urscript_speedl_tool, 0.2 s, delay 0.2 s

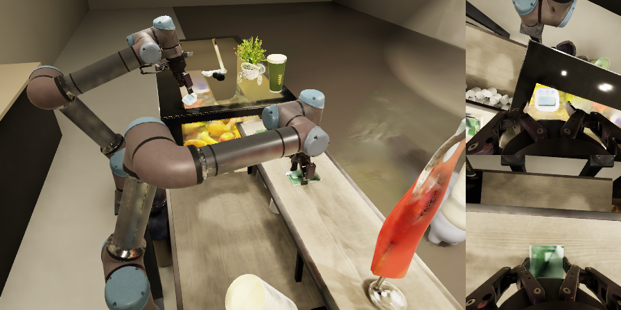R 243 713 879, 0 100 0, -29 0 96, 75. L -205 585 1339, 21 97 13, -53 0 85, 87. Camera 1019, 0 58 82, 100 -1 0

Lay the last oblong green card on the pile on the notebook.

speedl(in_tool([0.004, 0.000, -0.040, 0.00, 0.00, 0.00]), a=5) # right
rq_move(156) # right
speedl(in_tool([0.000, 0.000, 0.000, 0.00, 0.00, 0.00]), a=5) # left
rq_move(0) # left
